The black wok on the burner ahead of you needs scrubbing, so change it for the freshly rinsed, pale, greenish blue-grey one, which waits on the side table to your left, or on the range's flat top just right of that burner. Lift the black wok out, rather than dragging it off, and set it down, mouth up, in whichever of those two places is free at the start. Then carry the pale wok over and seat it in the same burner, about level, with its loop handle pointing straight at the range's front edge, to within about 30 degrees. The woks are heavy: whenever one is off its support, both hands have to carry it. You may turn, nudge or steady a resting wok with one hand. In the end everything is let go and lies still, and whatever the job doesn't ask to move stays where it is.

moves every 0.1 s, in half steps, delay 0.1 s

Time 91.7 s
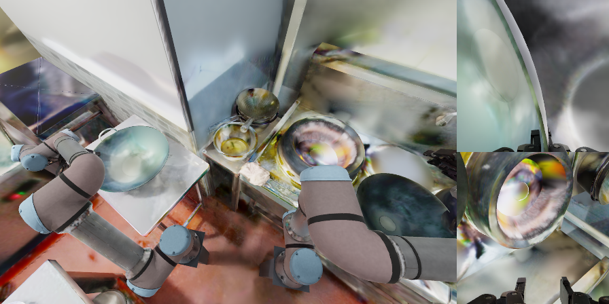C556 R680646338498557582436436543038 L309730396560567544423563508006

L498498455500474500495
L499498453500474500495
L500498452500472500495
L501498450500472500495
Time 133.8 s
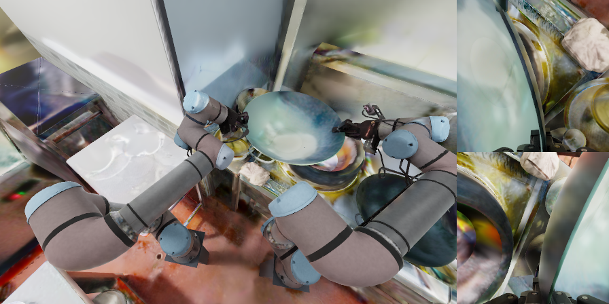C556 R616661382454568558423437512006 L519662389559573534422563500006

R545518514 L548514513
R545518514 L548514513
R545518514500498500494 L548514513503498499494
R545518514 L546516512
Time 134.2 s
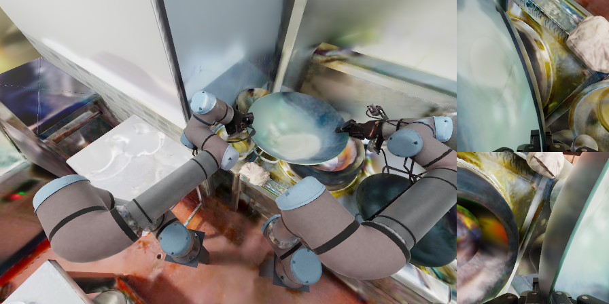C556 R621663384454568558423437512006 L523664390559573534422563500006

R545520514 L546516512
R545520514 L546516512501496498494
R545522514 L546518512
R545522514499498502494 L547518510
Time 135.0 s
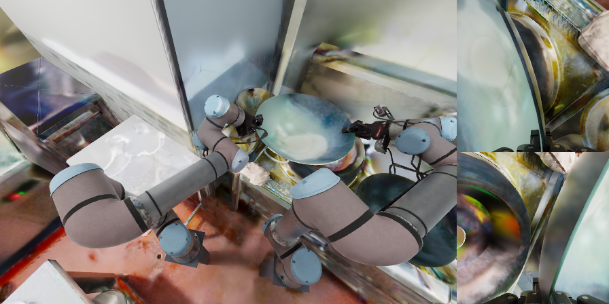C556 R631668387453568557423437511006 L534668392559573535422563498006

R544522516 L546516512502498501494
R544522516 L546516512
R544522516500498500494 L546518512
R545522514 L547518510503496499494
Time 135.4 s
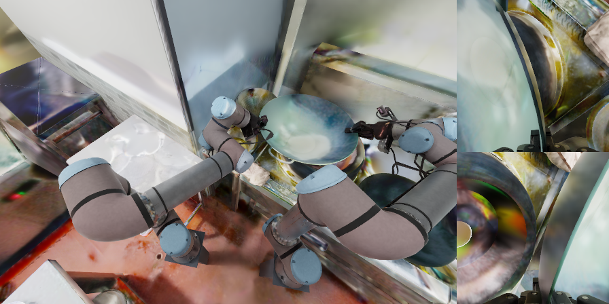C556 R636670389453568557423437511006 L539671393558573535422563498006

R545522514 L545518509
R545522514499496502494 L545518509
R542522515 L544518511
R542522515 L544518511
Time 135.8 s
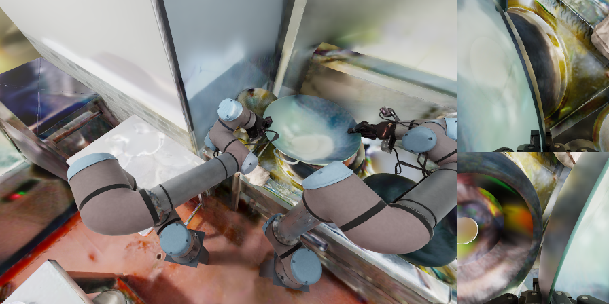C556 R642673391453568556423437510006 L544673394558573536422563497006

R542524515 L544518511500498500494
R542524515 L544518511
R542524515 L546518512
R544524516500498500493 L546520512500496500494
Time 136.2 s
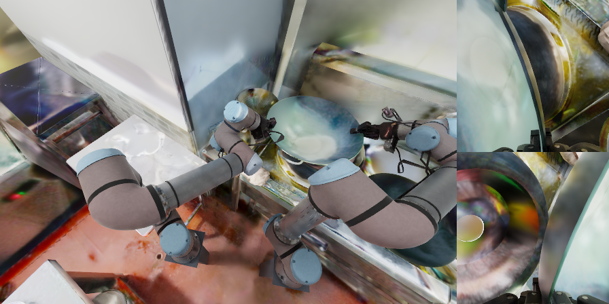C556 R647675392452568556423437509007 L549676395558573536422563497006

R544524516 L546520512
R544524516 L546520512
R542524515 L544520511
R542524515500498500493 L544520511
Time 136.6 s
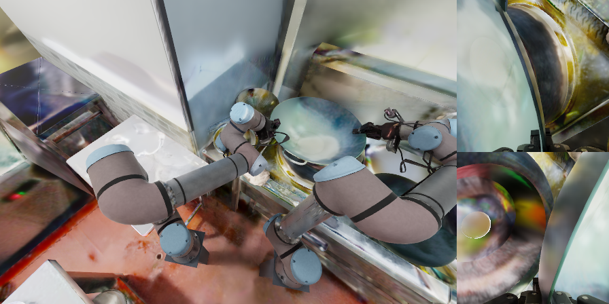C556 R652678394451568555423437509006 L555679396557573537422563496006

R542524515 L544520511501496498494
R542526515 L544522511
R541526516499496502494 L544522511
R541526516 L543522513
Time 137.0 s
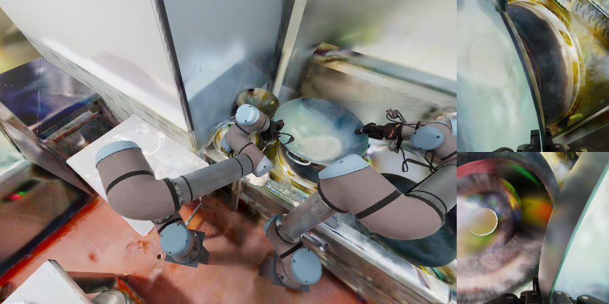C556 R657681396451568555422438508006 L559681397557573537422563495006

R541526516 L543522513
R542526515 L543522513
R541526514 L542522512503496499494
R541528514 L542522512
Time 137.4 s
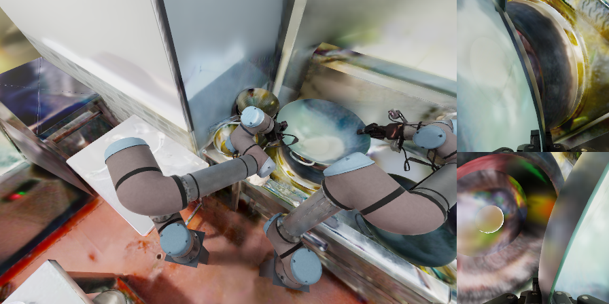C556 R661684398450568554422437507007 L564684398557573537422563495006

R540528515500498500493 L542524512
R540530515 L542524512
R540530515 L542524512
R540530515 L542524512
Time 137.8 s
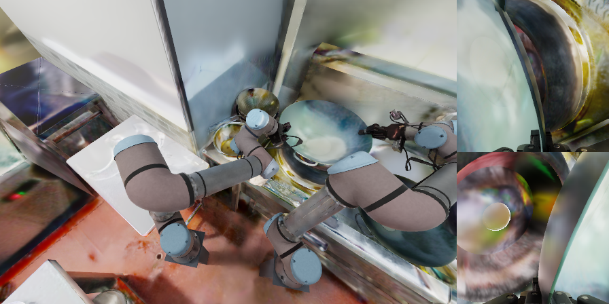C556 R666687400450568554422437507007 L569687399556573538422563494006

R540530515500498500493 L542524512500498500494
R540530515 L542524512
R540530515 L542526512500496500494
R540532515499496502493 L540526511
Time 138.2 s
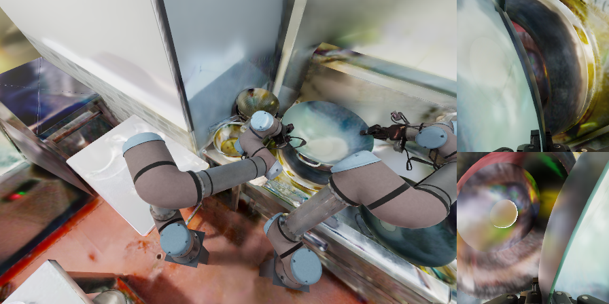C556 R671690402450568554422437506006 L574691400556573539422563493006

R538534514 L539528513
R536534513 L539530513
R536536513 L537530512
R536536513 L537532512503496499494
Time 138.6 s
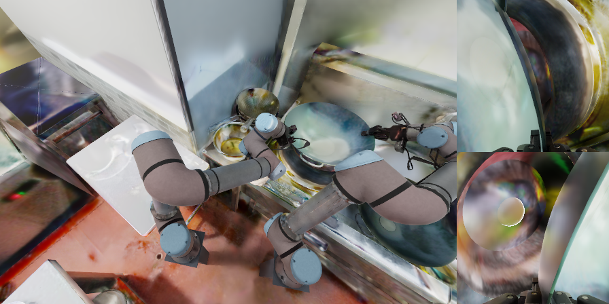C556 R675694403449567553422437505007 L578694401556574539422563493006

R535536515 L537532512
R535536515500498500493 L537532512
R535536515 L536530513
R533536514 L534532512
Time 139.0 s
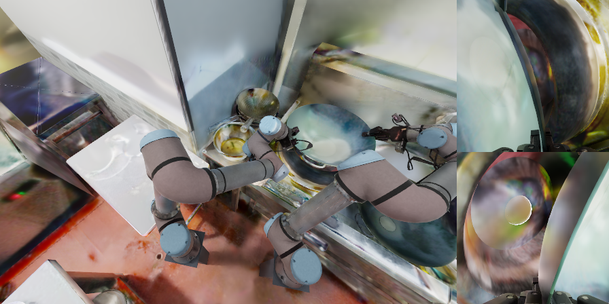C556 R679698405448567553422437505007 L582698402555573540422563492006

R532538513 L533534511
R530540512 L531536510
R528542511 L531538510501498498494
R528544511500498500493 L529538509
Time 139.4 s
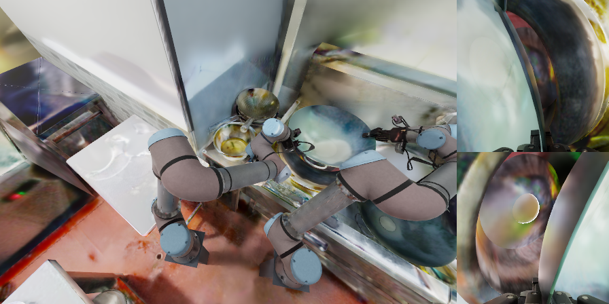C556 R683702407448567553422437504007 L585703403555573540422563492006

R528544511 L529538509
R528544511 L529538509500496500494
R528542511 L529536509
R523534508 L523528508
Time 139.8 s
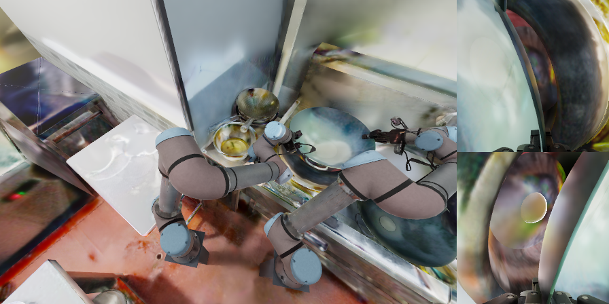C556 R686707408448567552422437503007 L588707404555573540423563491006

R518532505 L518528508
R513532505 L515528506
R510532503 L512530507
R510532503 L510530506
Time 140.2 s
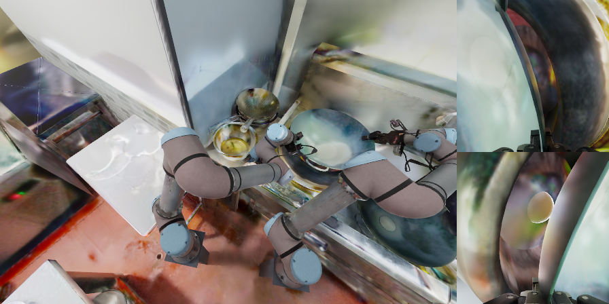C556 R688711409448567552422437503006 L591711404554573541423563491006

R508532502499498502494 L509530505
R506532501 L507528504
R504530500 L507526504
R503526502 L505524503
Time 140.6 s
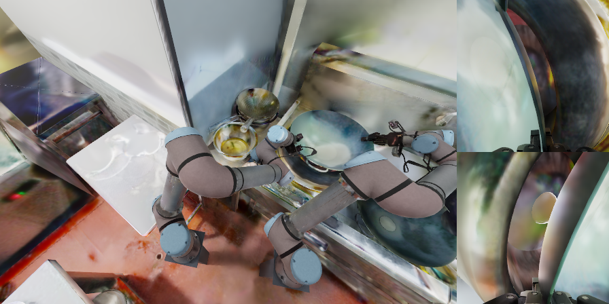C556 R689714410448567552422437503006 L592714405554573541423563490006

R503524502 L504522505
R503522502 L504520505
R503520502 L504518505
R503518502 L504516505
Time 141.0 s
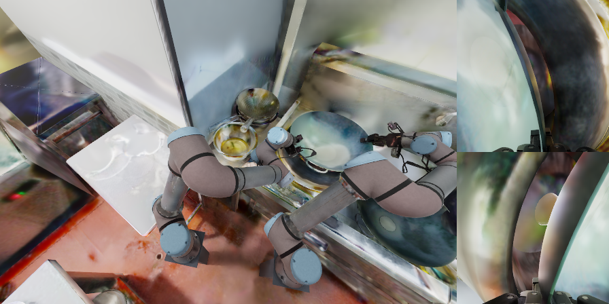C556 R690717410447567552422437503007 L592717405554573541423563490006

R502518501 L503516504
R502516501 L503514502
R502516501 L503514502
R502514501 L503512502
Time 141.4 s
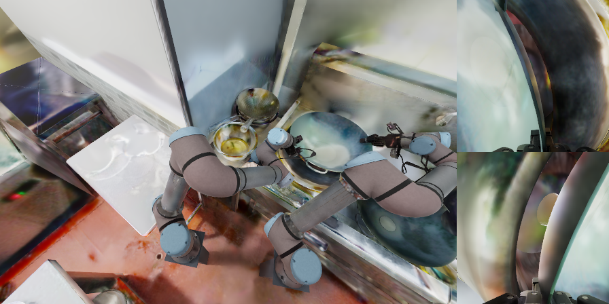C556 R690718410447567552422437503007 L593718405554573541423563490006

R502514501 L503512504
R502514501 L503512504
R502514501 L501510503
R500512500 L501510503
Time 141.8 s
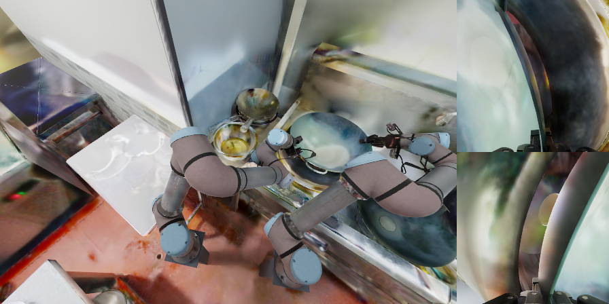C556 R690719410447567552422437503007 L593719405554573541423563490006

R500512500 L501510503
R501512498 L501510503
R503514499 L503512504
R503514499 L503512504
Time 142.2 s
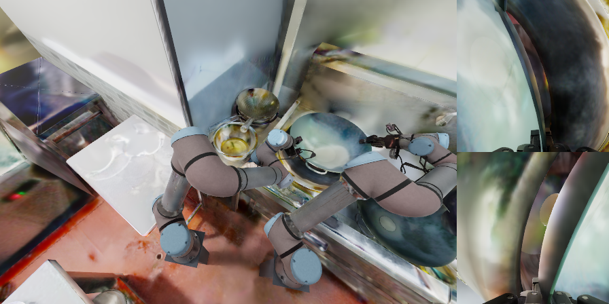C556 R690720410447567552422437503007 L593720405554573541423563490006

R503514499 L503512504
R501512498 L501508503
R500510500 L501508503
R500510500 L501506503
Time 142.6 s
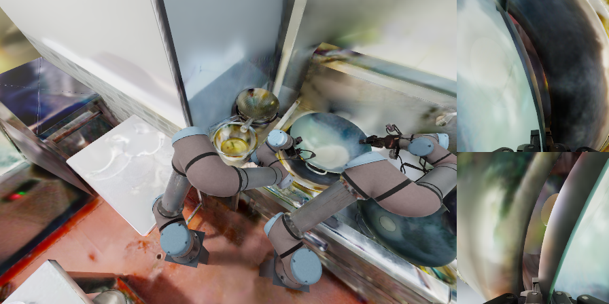C556 R691721410447567552422437502006 L593721405555573541423563491006

R500510500 L501506503
R498508499 L499506502
R498508499 L499506502
R498508499 L499506502
R498508499 L499506502
R497508498 L497506501
R496508495 L496506500
R496508495 L496506500
R496506495 L496504500
R497504496499500502532 L497502501500498500531
R497504496500500500532 L497500501500498500531
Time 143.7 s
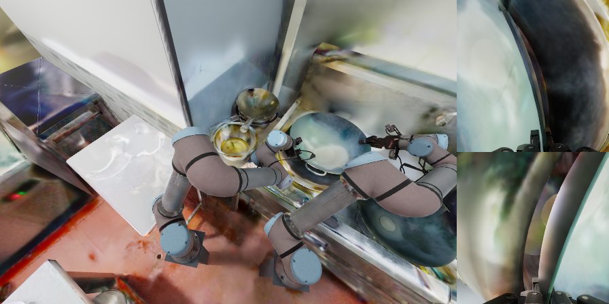C556 R690721410447567552422437502006 L593722405555573541423563491007

R500502496500500500532 L497498501501498498531
R500500496500500500532 L497496501501498498531
R507492492499500502522 L492488498500500500518
R512482491499500502507 L485480494
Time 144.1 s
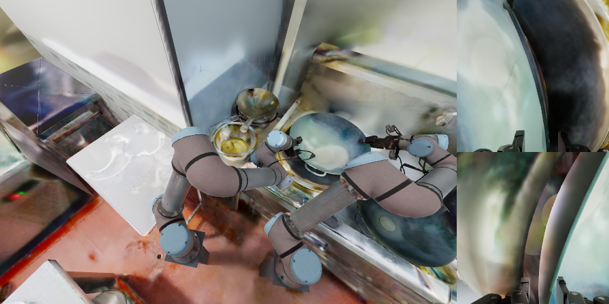C556 R691721410447567552422437502034 L593721405555573541423563490037

R527458485 L473458487
R541440480 L458438481
R557416472 L441412474
R570398466 L428392469
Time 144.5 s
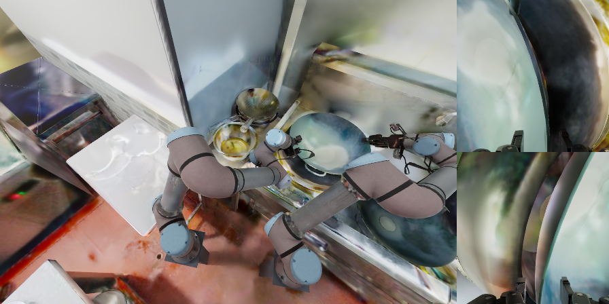C556 R693716408447567552422437502038 L590717404554573541423563490038

R571398464 L427392470
R567402467 L431398472
R552422472 L444418478
R542440478 L455436482
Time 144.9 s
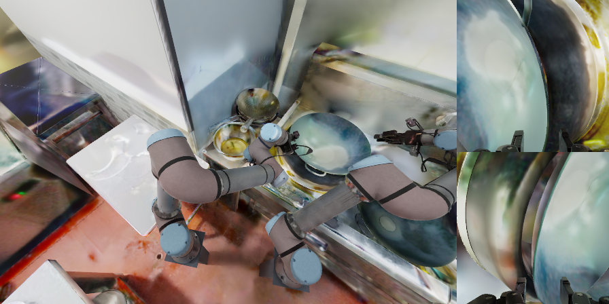C556 R702703405447567552422437502038 L582704400554573541423563490038

R527464485 L470458488
R517482491 L482476492
R508494493 L491488495
R505502496 L497496498
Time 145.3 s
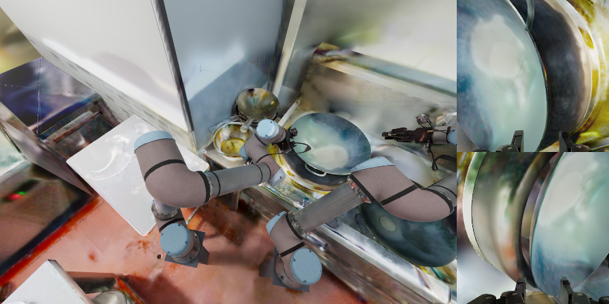C556 R706697403447567552422437502038 L577698398554573541423563490038

R502504497
R501506498
R500506500
R500506500
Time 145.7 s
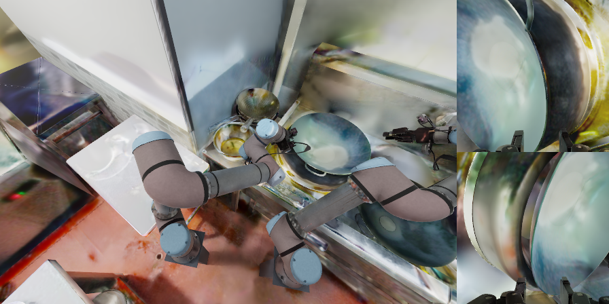C556 R706697402447567552422437502038 L577697398554573541423563490038

hold
hold
hold
hold
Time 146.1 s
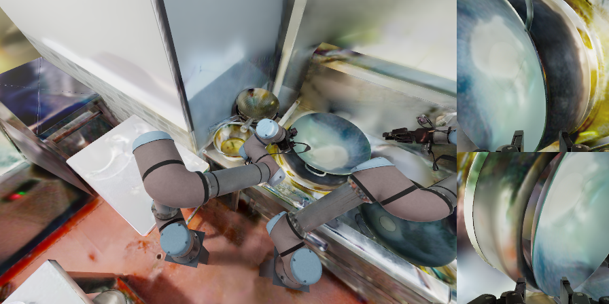C556 R706698402447567552423437503038 L577697398554573541423563490038

hold
hold
hold
hold
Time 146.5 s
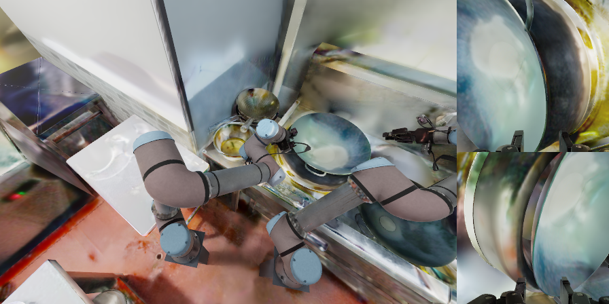C556 R706698402447567552423437503038 L577697398554573541423563490038

hold
hold
hold
hold
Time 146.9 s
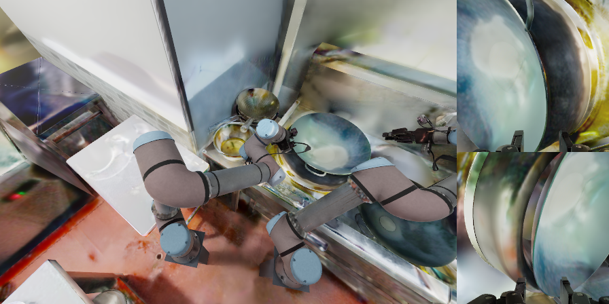C556 R706698402447567552423437503038 L577697398554573541423563490038

hold
hold
hold
hold
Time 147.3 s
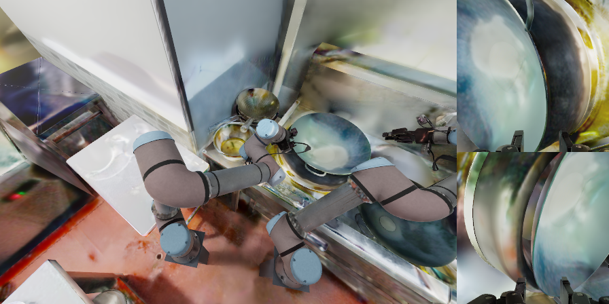C556 R706698402447567552423437503038 L577697398554573541423563490038

done
